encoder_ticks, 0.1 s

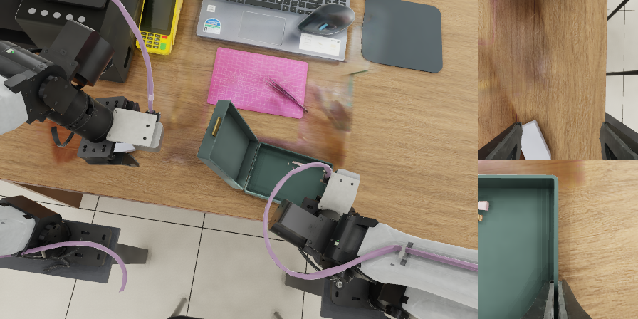R joints 69 79 21 -28 36 76, 151 -189 28, 57 -15 -81, -17 -98 6, 3. L joints -18 70 44 -57 24 70, 176 182 123, -2 -43 -90, -100 -2 2, 55. Camera 3 11 705, 30 -2 -95, 15 -99 7
2833,2943,2287,1732,2454,2914,3,1849,2846,2553,1399,2324,2843,55

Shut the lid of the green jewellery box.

2857,2951,2287,1837,2426,2818,0,1803,2856,2555,1449,2352,2781,56
